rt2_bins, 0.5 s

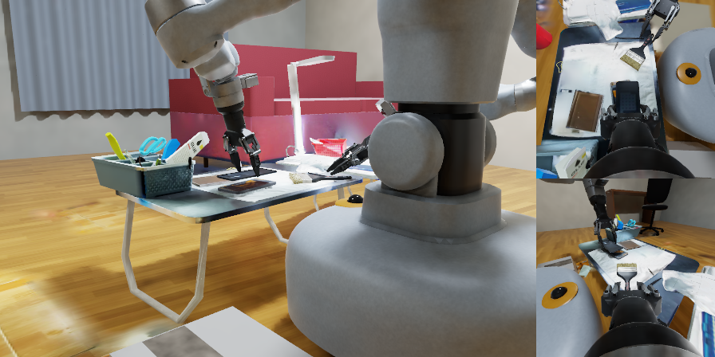R 373 -124 31, 48 67 -56, 81 -58 0, 47. L 441 130 48, 1 -30 -95, -100 -2 0, 72. Camera -443 828 259, 74 -64 -20, -66 -76 0

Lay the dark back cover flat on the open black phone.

0 128 128 128 128 128 128 140 136 123 117 127 128 130 109
